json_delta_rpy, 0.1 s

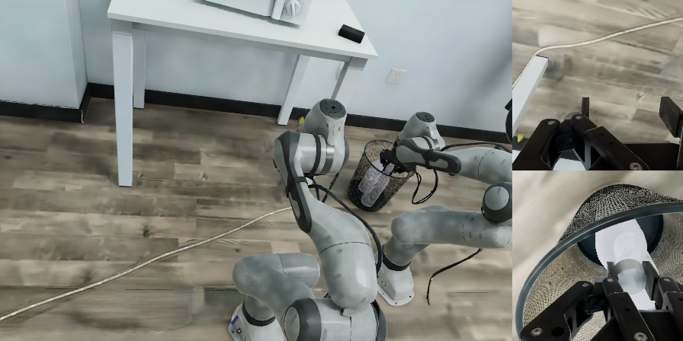R 319 -458 234, 9 -13 -99, 86 51 1, 29. L 265 151 464, 30 -12 -95, 15 99 -8, 70. Camera -394 794 1301, 56 -44 -70, -42 -88 22

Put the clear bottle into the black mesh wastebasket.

{"right": {"position": {"x": 0.3, "y": 0.2, "z": -3.5}, "grip": 0.00}, "left": {"grip": 0.79}}
